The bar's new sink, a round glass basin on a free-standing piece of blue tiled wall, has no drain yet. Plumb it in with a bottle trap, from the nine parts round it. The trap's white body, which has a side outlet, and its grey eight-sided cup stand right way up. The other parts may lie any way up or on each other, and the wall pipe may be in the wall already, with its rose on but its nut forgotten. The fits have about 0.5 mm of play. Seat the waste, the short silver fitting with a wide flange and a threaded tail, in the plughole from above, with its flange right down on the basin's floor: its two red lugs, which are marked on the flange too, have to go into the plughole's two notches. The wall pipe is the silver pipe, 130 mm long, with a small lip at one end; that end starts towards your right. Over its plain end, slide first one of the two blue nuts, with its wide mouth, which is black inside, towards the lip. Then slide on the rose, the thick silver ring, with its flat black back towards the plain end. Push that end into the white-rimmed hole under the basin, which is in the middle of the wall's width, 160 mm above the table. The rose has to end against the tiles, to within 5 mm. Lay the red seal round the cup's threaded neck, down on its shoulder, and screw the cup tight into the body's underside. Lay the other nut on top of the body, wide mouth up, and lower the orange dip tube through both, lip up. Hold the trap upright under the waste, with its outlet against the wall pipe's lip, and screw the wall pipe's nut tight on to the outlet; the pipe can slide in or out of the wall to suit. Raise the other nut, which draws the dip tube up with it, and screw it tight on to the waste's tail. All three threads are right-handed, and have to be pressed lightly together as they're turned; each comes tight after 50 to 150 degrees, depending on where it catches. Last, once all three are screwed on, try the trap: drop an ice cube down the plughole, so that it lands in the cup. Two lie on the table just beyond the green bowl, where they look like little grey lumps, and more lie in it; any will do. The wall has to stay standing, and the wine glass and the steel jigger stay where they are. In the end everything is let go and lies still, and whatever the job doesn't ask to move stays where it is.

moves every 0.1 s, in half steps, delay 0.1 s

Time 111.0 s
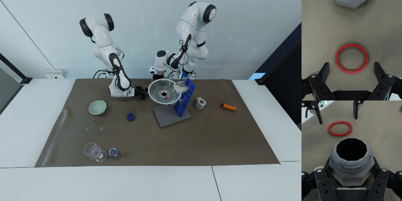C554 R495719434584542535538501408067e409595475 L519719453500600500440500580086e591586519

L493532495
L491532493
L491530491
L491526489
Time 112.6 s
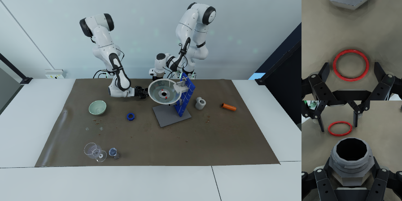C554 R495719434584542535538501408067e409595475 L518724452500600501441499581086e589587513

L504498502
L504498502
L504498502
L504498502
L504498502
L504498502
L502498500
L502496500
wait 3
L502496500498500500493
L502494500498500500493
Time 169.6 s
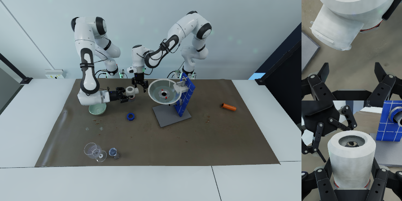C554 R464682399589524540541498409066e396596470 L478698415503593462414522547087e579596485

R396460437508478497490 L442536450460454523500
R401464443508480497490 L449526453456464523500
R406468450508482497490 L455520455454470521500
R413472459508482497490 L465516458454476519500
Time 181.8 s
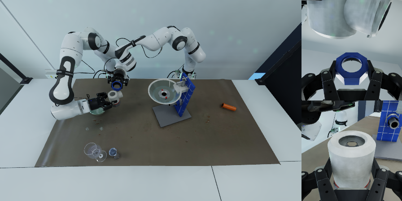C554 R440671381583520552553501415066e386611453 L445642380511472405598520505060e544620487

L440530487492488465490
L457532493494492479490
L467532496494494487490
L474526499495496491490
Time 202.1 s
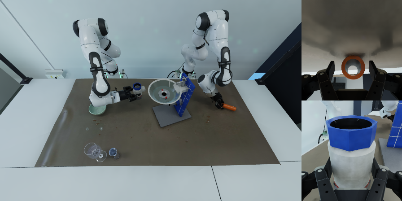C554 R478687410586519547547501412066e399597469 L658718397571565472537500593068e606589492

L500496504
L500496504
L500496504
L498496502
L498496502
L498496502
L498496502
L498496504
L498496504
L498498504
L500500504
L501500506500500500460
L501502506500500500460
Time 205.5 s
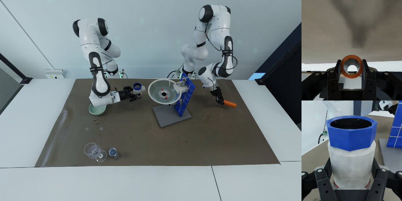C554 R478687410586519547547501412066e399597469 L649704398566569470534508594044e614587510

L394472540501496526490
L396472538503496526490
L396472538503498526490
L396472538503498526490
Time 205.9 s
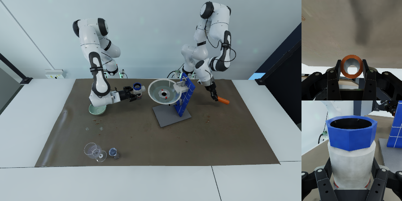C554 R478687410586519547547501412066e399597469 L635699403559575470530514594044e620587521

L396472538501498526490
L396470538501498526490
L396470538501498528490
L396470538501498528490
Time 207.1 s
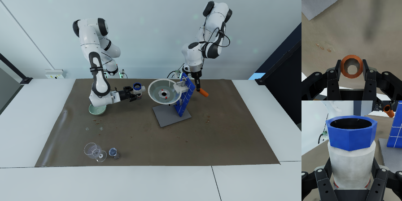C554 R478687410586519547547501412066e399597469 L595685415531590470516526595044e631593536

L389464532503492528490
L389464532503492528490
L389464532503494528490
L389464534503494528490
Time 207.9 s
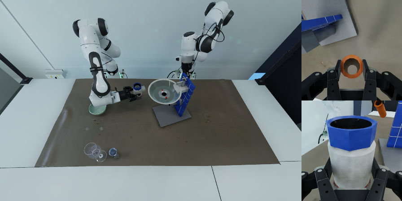C554 R478687410586519547547501412066e399597469 L568676423511595470502530595044e635594536

L385462533505494528490
L383464533505494528490
L382462525505494530490e483488478
L379462515506494532490e475484475
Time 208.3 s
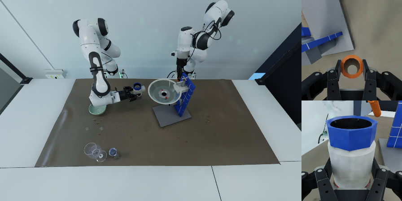C554 R478687410586519547547500412066e399597469 L555670427502595470495530595044e635594535

L382462507507494529490
L383462495507494527490
L377464483509494527490
L372466474509494525490
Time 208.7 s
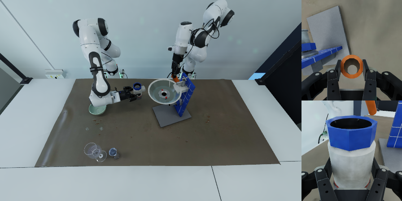C554 R478687410586519547547500412066e399597469 L543663429490595470488529595044e634593534

L370468468509494525490
L369468464511492525490
L369468464511492525490
L371466464511494527490
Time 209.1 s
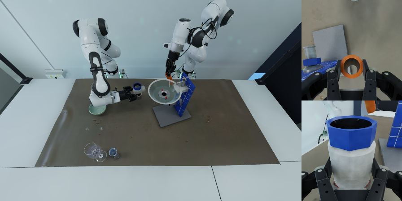C554 R478687410586519547547500412066e399597469 L530657426480593470482526595044e630591529

L371466462511494527490
L373466462511494527490
L373466462511494527490
L373466462511494527490
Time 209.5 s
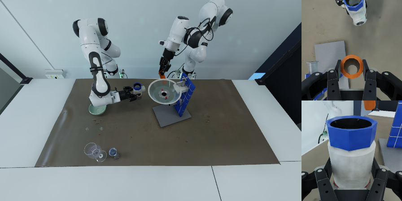C554 R478687410586519547547500412066e399597469 L517650422470591472476521595044e624588523

L371466462511494525490
L371466462511494525490
L369466462511494525490
L369466462511494527490
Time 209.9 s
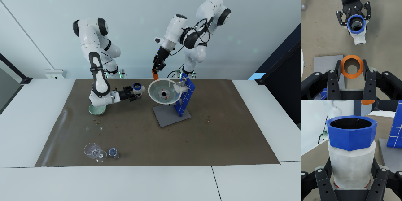C554 R478687410586519547547500412066e399597469 L504644418460588474471515595044e617587517

L369466460511494527490
L371466460511494525490
L375468460509494523490
L396478467506496519490
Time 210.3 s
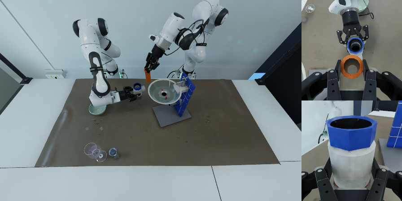C554 R478687410586519547547500412066e399597469 L491637414451583476467508594044e610586512

L402490471506496517490
L407500474506496517490
L411504476506496517490
L425508480506498513490
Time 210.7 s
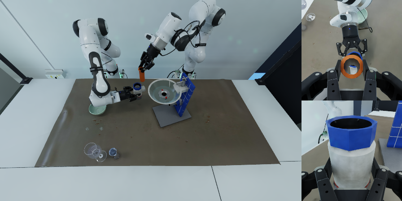C554 R478687410586519547547500412066e399597469 L482634411445580476464503593044e604586509

L440520483503500508490
L450526487503500506490
L455530489
L457530493501502506490
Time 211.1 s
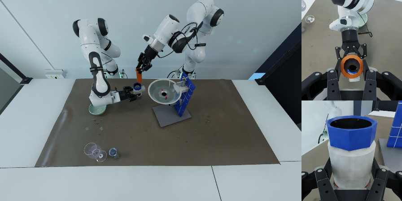C554 R478687410586519547547500412066e399597469 L479635409444579476462501593044e601586508

L459532494
L461536496
L463538496
L465534496
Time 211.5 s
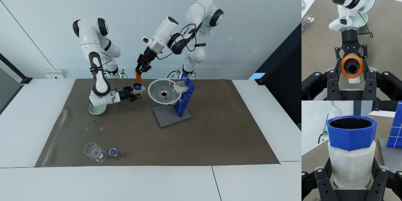C554 R478687410586519547547500412066e399597469 L478638409443579476462501592044e600586507

L467526496
L467522496
L468518498
L468518498500504504490
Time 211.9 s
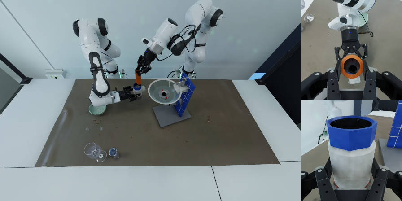C554 R478687410586519547547500412066e399597469 L477639409443579476462501592044e599586507

L466518498
L470516497
L477512494
L487504495
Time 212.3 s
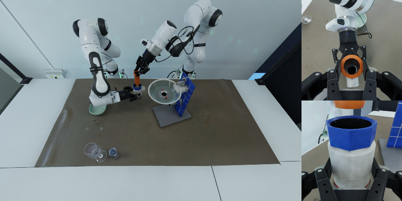C554 R478687410586519547547500412066e399597469 L474641409442578477463500593044e598586506

L495494494
L500490496
L502490498
L502496502
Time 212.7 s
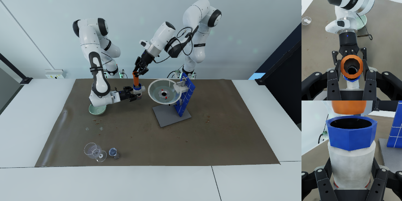C554 R478687410586519547548501412066e399597469 L473641408441577476463501593044e596586505

L502502504
L503504506
L503504506
L502502504
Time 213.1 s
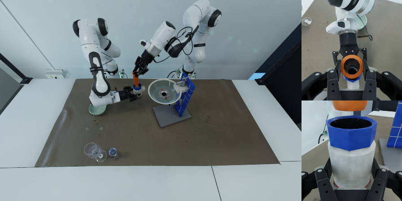C554 R478687410586519547548501412066e399597469 L473641408441577476463500593044e596586505

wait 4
L504502502
L508504501498500498490
L508510503
L510516503
L508524503
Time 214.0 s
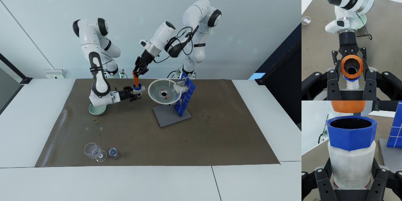C554 R478687410586519547547501412066e399597469 L473642408442578477463500593044e596586505

L508528501
L508530499
L506528497
L504522496
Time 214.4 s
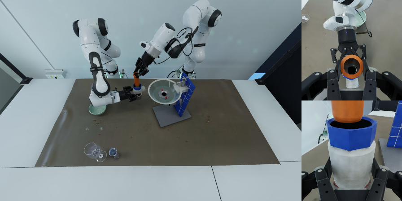C554 R478687410586519547547501412066e399597469 L474645409443579478464500593044e596586505

L502522496
L501524494
L501522494
L499518494
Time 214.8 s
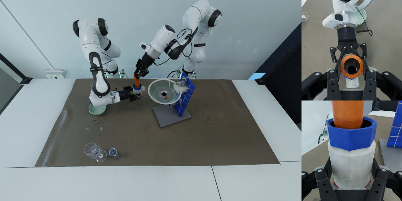C554 R478687410586519547547501412066e399597469 L474647409443579478464500593044e596586505

L499512494
L499508494
L500506496
L500506496
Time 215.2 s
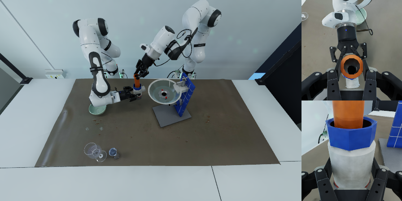C554 R478687410586519547547501412066e399597469 L474648409443579478464500593044e596586505

L500508498
L500506500
hold
hold
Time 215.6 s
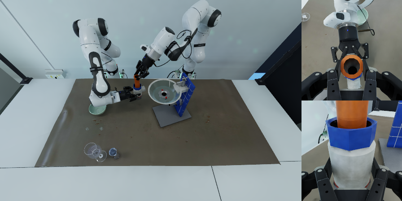C554 R478687410586519547547501412066e399597469 L474649408442578476463501593044e596586505

L498498502
L498498502
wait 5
L500502500
L500504500
L500506500
L500508500
L500512500
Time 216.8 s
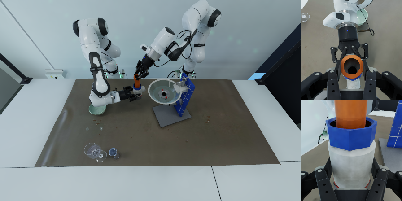C554 R478687410586519547547501412066e399597469 L474649408442578476463501593044e596586505

L500514500
L500514500
L500514498
L500514498
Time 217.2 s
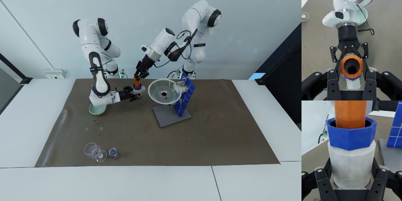C554 R478687410586519547547501412066e399597469 L474650409442578476464501593044e596586505

L498516498
L498516498
L498516498
L498516498
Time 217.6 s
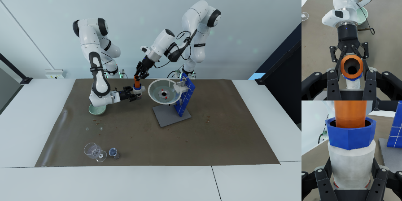C554 R478687410586519547547501412066e399597469 L474651409442578476464501593044e596587505

L500514498
L500512500
L500510500
L500508500
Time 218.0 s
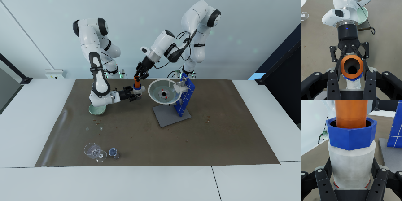C554 R478687410586519547547501412066e399597469 L474652408442578476463501593044e595587505

L500508500
L500508500
L500508500
L498506500
L500504500
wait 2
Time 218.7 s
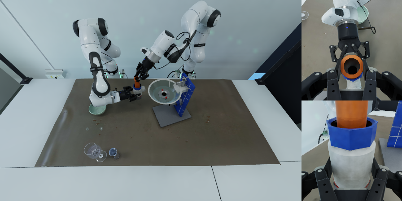C554 R478687410586519547547501412066e399597469 L474653408442578476463502593044e595587505

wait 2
L500504500
L500510500
L500516500
L500520500
L498524500
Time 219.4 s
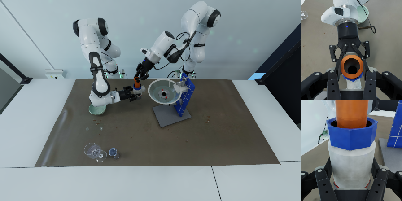C554 R478687410586519547547501412066e399597469 L474654408442578476463501593044e595587505

L498526500
L498530500
L498532500
L498534500
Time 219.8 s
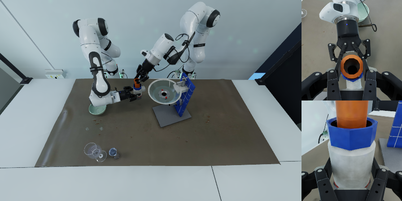C554 R478687410586519547547501412066e399597469 L474658408442578476463501593044e593587504

L500530500
L500526500
L500524500
L500522500
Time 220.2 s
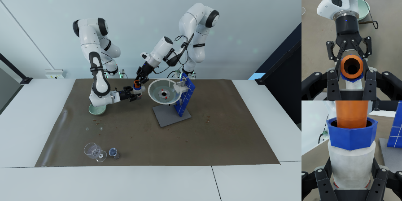C554 R478687410586519547548501412066e399597469 L474662408442578476463501593044e592587504

L500522500
L500520500
L500514500
L500508500
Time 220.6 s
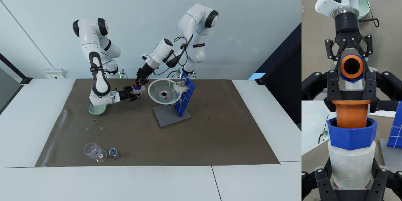C554 R478687410586519547548501412066e399597469 L474665408442578476463501593044e591587504

hold
hold
hold
L500502500500500500516
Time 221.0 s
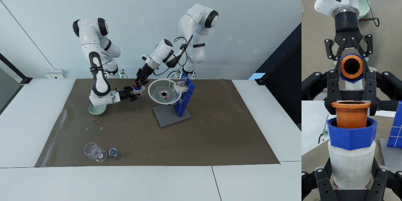C554 R478687410586519547548501412066e399597469 L474666408442578476463501593044e591587503

L500502500500500500516
L500500500500500500516
L500500500500500500513
hold
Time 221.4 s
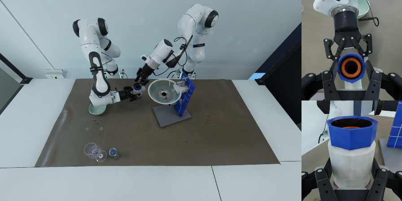C554 R478687410586520547548501412066e399597469 L474666409442578477464501593059e591587503

L502498496
L502498496
L500498496
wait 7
L506470501
L513440505
L515442504
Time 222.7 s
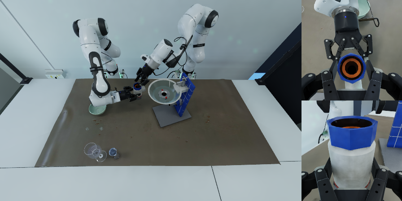C554 R478687410586520547548500412066e399597469 L474665408442578476464502593059e591587504

L537446528499496490522
L558456548494492481522
L574474570491488473522
L586490587487486469510
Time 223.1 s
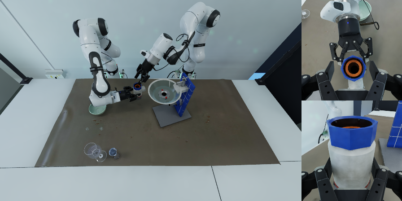C554 R478687410586520547548500412066e399597469 L475658409446579472463507593076e595587505

L590504589487486469500
R515500474 L594510588485486470500
R530502446500504500490 L598514584482484468500
R540504427 L597514578480484468500
